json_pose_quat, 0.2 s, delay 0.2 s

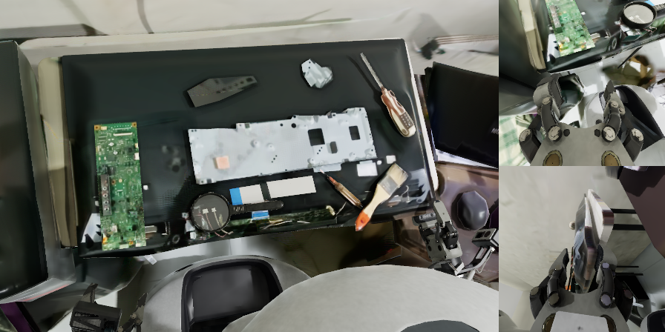R 192 -384 34, 100 6 -3, -2 -5 -100, 51. L 116 269 56, 81 -28 -52, -33 -94 -1, 77. Camera 177 179 911, 16 -20 -97, -14 -97 18
{"right": {"position": [0.192, -0.384, 0.034], "rotation": [0.496, -0.535, 0.477, -0.490], "gripper": 0.051}, "left": {"position": [0.116, 0.269, 0.056], "rotation": [0.079, 0.859, -0.146, 0.484], "gripper": 0.077}}

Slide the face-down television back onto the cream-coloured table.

{"right": {"position": [0.199, -0.379, 0.042], "rotation": [0.498, -0.534, 0.465, -0.500], "gripper": 0.011}, "left": {"position": [0.116, 0.269, 0.055], "gripper": 0.078}}
